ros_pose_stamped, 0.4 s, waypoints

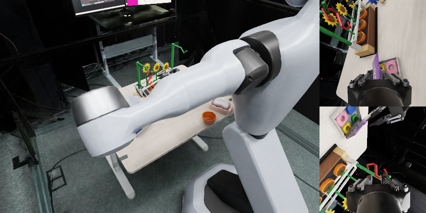R 462 138 249, 75 61 -26, -12 51 85, 23. L 416 292 126, 63 -33 -70, -77 -23 -59, 22. Camera -252 611 825, 62 -41 -67, -56 -83 -1
right_pose: {position: {x: 0.4620, y: 0.1375, z: 0.2487}, orientation: {x: 0.154, y: 0.779, z: 0.468, w: 0.389}}
right_gripper: {position: 0.0234}
left_pose: {position: {x: 0.4161, y: 0.2918, z: 0.1264}, orientation: {x: -0.688, y: 0.614, z: -0.375, w: 0.097}}
left_gripper: {position: 0.0224}

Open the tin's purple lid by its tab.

right_pose: {position: {x: 0.4621, y: 0.1374, z: 0.2486}, orientation: {x: 0.155, y: 0.780, z: 0.467, w: 0.388}}
right_gripper: {position: 0.0246}
left_pose: {position: {x: 0.4730, y: 0.3093, z: 0.1558}, orientation: {x: -0.713, y: 0.609, z: -0.343, w: 0.045}}
left_gripper: {position: 0.0230}
